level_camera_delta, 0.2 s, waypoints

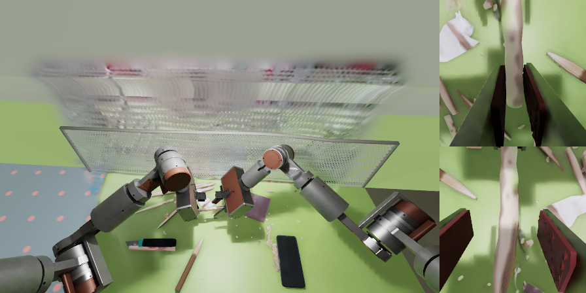R -15 702 384, -57 82 -9, -16 -1 99, 48. L -92 697 375, 16 99 2, 16 0 -99, 12. Base. Camera 814, 0 71 71, 100 1 0

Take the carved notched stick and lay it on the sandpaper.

R500500500500500500493 L500500500500500500488
